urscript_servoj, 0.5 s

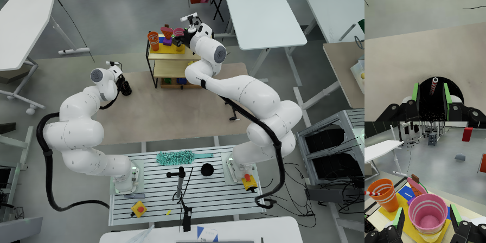R joints 5 -4 25 -114 10 179 -6, 640 -43 460, 82 45 -36, 48 -88 0, 80. L joints -5 -2 4 -138 -5 167 12, 605 396 119, 50 -3 -87, -10 -100 -2, 36. Camera -149 -4 1176, 35 -2 -93, -9 -100 -2
servoj([0.0806, -0.0692, 0.4445, -1.9972, 0.1823, 3.1299, -0.1012]) # right
rq_move(7) # right
servoj([-0.0941, -0.0321, 0.0691, -2.4115, -0.0939, 2.9157, 0.2125]) # left
rq_move(143) # left

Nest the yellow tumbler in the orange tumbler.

servoj([0.0961, -0.0451, 0.4419, -2.0570, 0.2084, 3.2216, -0.1357]) # right
rq_move(131) # right
servoj([-0.1090, -0.2568, -0.0057, -2.3721, 0.0498, 2.7337, 0.1049]) # left
rq_move(144) # left
